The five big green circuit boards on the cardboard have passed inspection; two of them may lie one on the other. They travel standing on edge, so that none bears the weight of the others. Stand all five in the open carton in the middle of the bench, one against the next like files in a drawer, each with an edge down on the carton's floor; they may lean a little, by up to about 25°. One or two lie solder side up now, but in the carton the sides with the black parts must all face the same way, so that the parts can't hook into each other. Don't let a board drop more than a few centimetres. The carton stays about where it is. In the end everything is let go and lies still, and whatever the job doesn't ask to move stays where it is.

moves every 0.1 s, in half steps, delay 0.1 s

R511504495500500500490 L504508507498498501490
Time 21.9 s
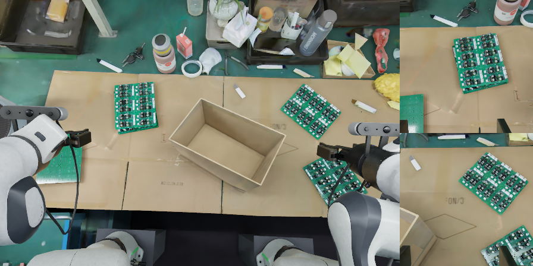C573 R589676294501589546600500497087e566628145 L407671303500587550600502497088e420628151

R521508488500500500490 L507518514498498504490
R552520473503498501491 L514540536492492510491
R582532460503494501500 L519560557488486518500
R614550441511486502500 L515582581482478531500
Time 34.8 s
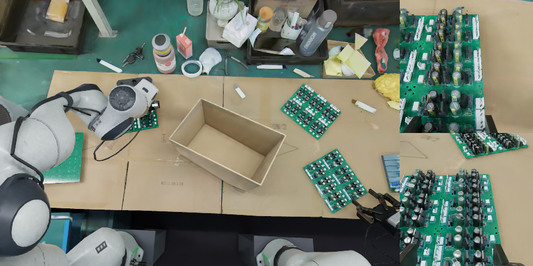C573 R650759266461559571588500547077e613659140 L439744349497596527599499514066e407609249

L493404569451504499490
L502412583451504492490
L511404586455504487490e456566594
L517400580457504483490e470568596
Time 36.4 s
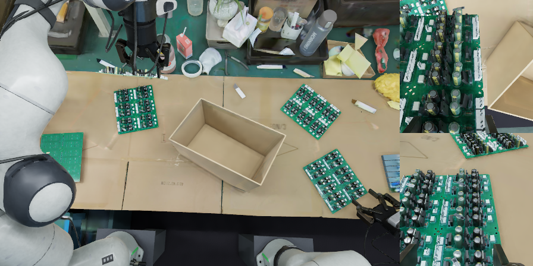C573 R650759266461559571588500548077e613659140 L459669343494592462599501489066e416618264

L612416394499528498490
L614430386502528499490
L614446382504526502490
L613464377503526505490
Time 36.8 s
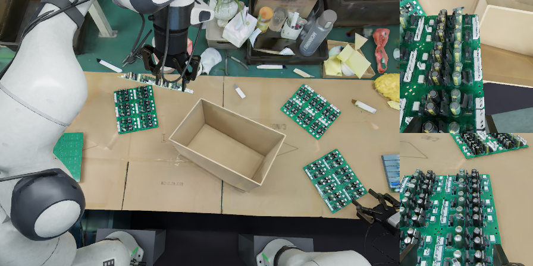C573 R650759266461559571588500548077e613659140 L476659330492591460597498475066e423616262

L612478376504524507490e547462433
L615488376504522507490e548470439
L615492381506518506490
L616492385508514504490
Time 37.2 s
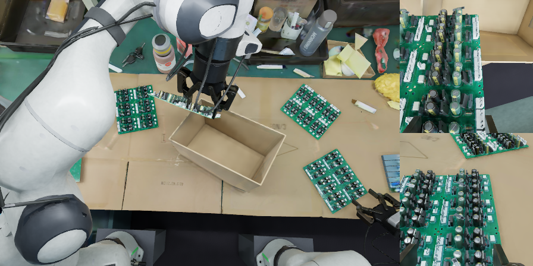C573 R650759266461559571588500548077e613659140 L498655308485591461591498459066e430613255

L611496393508510502490
L610498398507506500490
L583524426506502498490
L555546452
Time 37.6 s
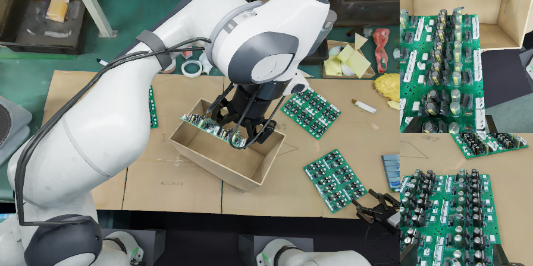C573 R650759266461559571588500548077e613659140 L515656292481591463588499453066e437612252

L524550479
L503544498503494501490
L492522506504494499490
L490502507504494499490e492484474
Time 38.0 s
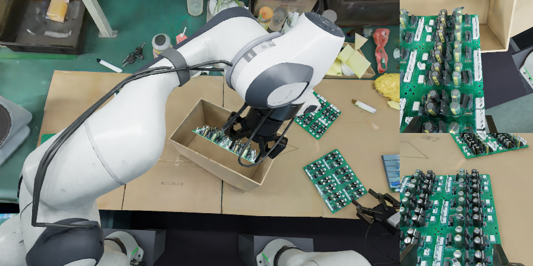C573 R650759266461559571588500548077e613659140 L523665285480591463588499452066e438612251

L492490506506496498490
L493486504506496498490
L493484504509498499490
L495486503509500499490
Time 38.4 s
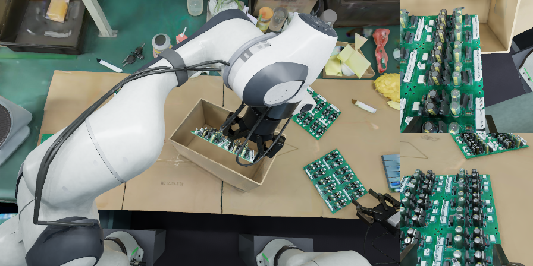C573 R650759266461559571588500548077e613659140 L522666286481590462588499453066e438612251

L495486503509500499490
L495488503509500499490
L495488503509500499490
L496488505509500499490
L494486506509498499490
L494486506509498499490
L494486506509498499490
L494486506509500499490
L495486503509500499490
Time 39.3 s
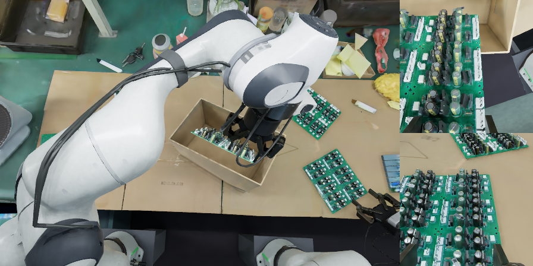C573 R650759266461559571588500548077e613659140 L522666286481591462588499453066e438611250

L495488503506500498490
L497490502
L495492503
L495494503
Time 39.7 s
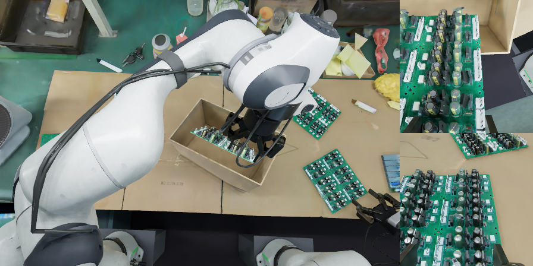C573 R650759266461559571588500548077e613659140 L522665286481591464589500454066e438611249

L495494503
L497494502
L497492502
L496492505
L496492505
L496492505
L495502503
L495512503
L496542505499502503490
L497568507494502506490
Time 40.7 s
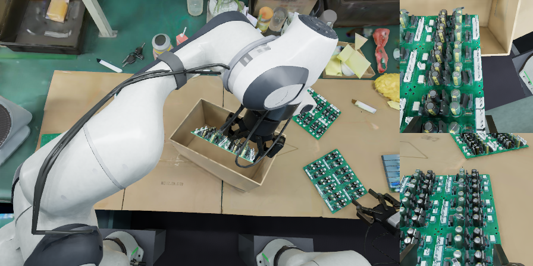C573 R650759266461559571588500548077e613659140 L522666286482591464589499454066e438610249

L497560507493502504490
L503572512490504507490
L510578515486504507490
L512578518486504507490
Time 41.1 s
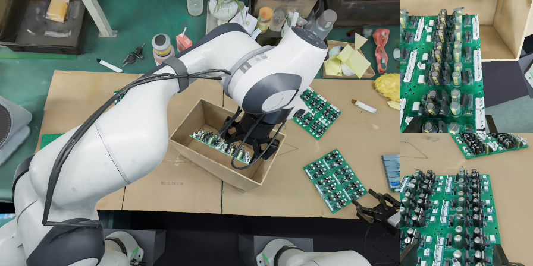C573 R650759266461559571588500548077e613659140 L521675286479590461589501454066e438611250

L517590522484504508490
L518594524485504510490
L518586524487504509490
L520584523488502508490
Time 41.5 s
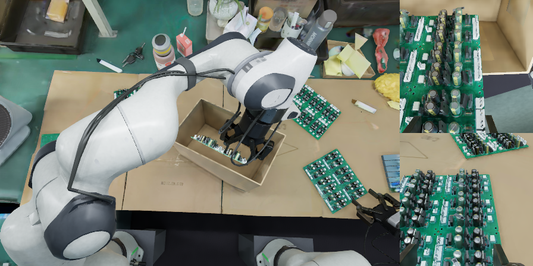C573 R650759266461559571588500548077e613659140 L521687287475585454588501453066e440616258

L520584520488502508490
L518572519493502507490e536552543
L514574514496502505490e527540530
L511578509
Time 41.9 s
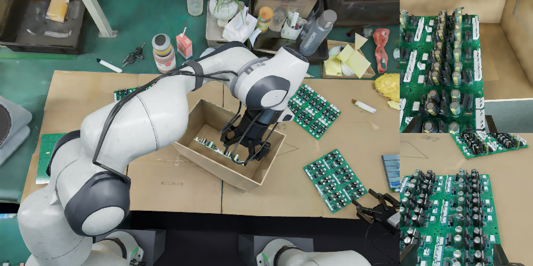C573 R650759266461559571588500547077e613659140 L522702289471580448588500452066e444624265

L506574501
L499572496
L494552494504504502490
L493544493504504502490
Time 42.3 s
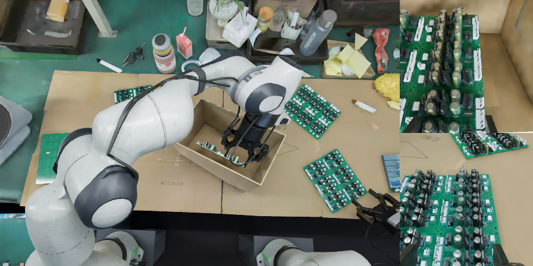C573 R650759266461559571588500547077e613659140 L523712288472580447589500453066e445626267

L492540496504504502490
L493530497504506502490
L491530497
L492530498
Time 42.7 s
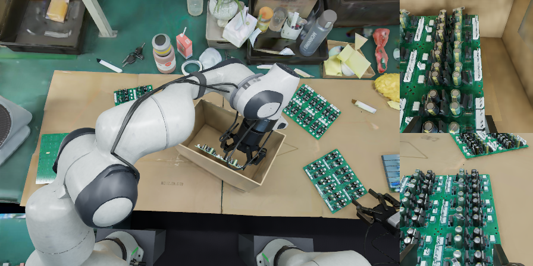C573 R650759266461559571588500547077e613659140 L523717287472580447588500453066e445627268

L493526497
L494526499
L494524499
L493526500
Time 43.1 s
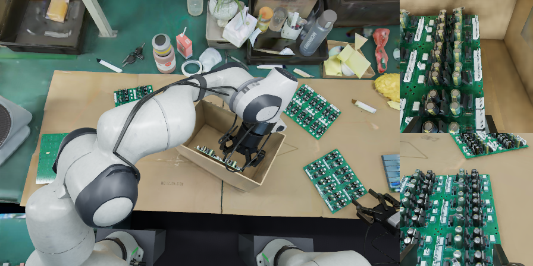C573 R650759266461559571588500547077e613659140 L523720286471580448588501453066e445627268

L494522499
L494522499
L494522499
L496518501
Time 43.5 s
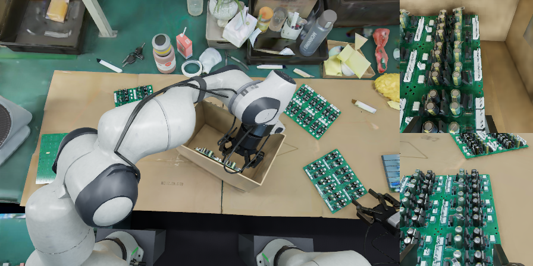C573 R650759266461559571588500547077e613659140 L522722286471580448588501453066e445627268

L497514502
L497510502
L498508504
L498508504
L498508504
L499508503
L499508503
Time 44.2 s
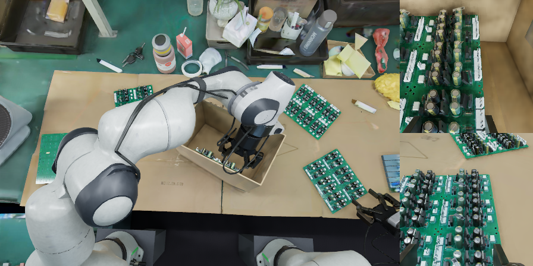C573 R650759266461559571588500547077e613659140 L522723286471580448588501453066e445627268

L500508500
L502506499
L502506499
L502504499
L502504499
L502504499
L502504499
L502504499
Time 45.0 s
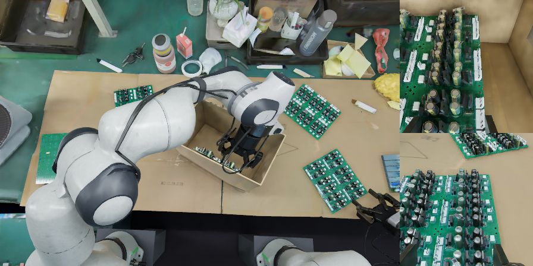C573 R650758266461559571588500547077e613659140 L522723286471581449588502453066e445627268

L503504498
L502502496
hold
hold
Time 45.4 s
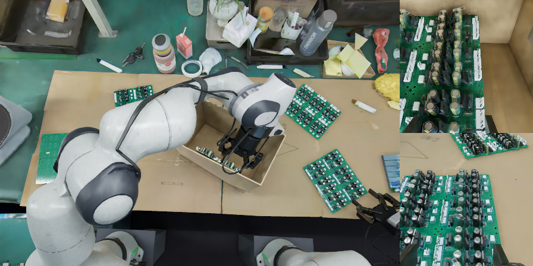C573 R650758266461559571588500547077e613659140 L522724286470581449587502451066e445627269

hold
hold
hold
hold
hold
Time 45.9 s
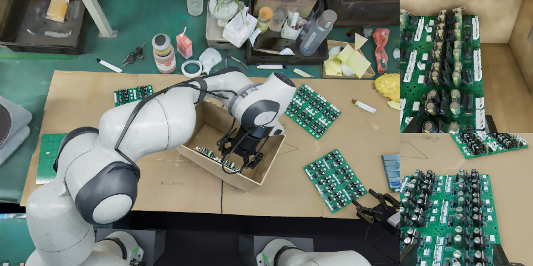C573 R650758266461559571588500547077e613659140 L522724286470581449587501451066e445628269

hold
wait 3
R500502500 L500504500500498500514
R501506502 L500508500500498500513
R501514504 L500508500500498500513
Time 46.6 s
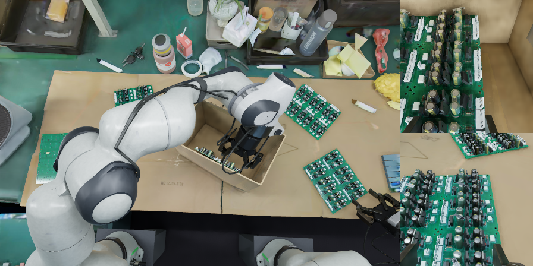C573 R650759266461559571588500547077e613659140 L522724286470581449587501451069e444628269

R500522507 L502508499500498500508
R501532512 L502508499
R498538516 L502508499
R499542517 L502500499
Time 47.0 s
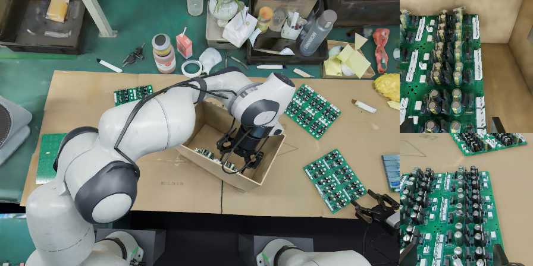C573 R650761266462558572589501546077e613660140 L522724286470581449587501451079e444628269

R500542519 L502492499
R504536517502496496500 L502478499
R507532514502496496500 L501464502
R509524511502496496500 L501436504
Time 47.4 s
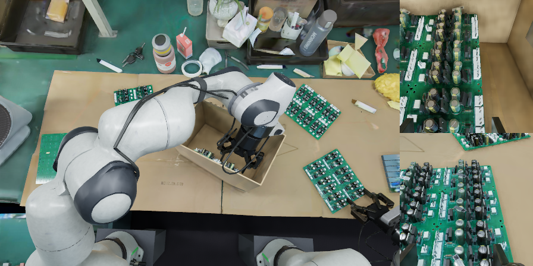C573 R649765268462559572589502545077e616660141 L522723286471581449587501451079e444627269

R510520508502494496500 L501408509
R509518506502494496500 L486382533502496503500
R509518506502494496500 L472366555505492504500
R509518506502494496500 L432382586511484509500
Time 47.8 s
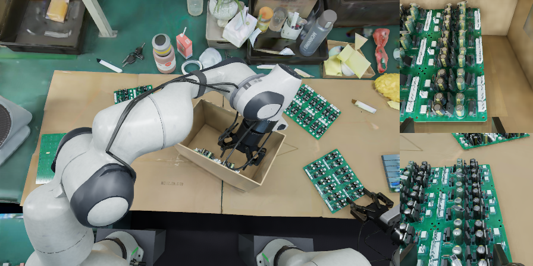C573 R649765268462559572589502545077e616661142 L521713289469581450587503451079e443626268

R509518506502494496500 L399404608518478512500
R509518506502494496500 L368434623525474517500e467454462
R508516509502494496500 L351452630533474521500
R507508510 L343464628543474525500
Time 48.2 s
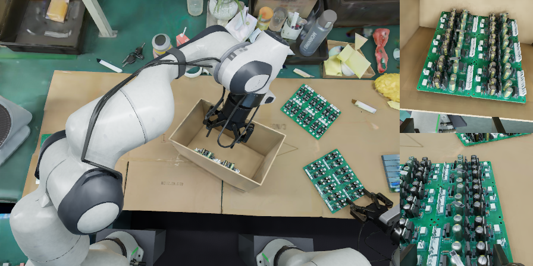C573 R649766268462559571589501546077e617661142 L510700302470583453591510460079e439622265

R504502509 L340468620552478528500
R502500506 L337482613565478529500
L333492606576476531500
L332508590585478527500
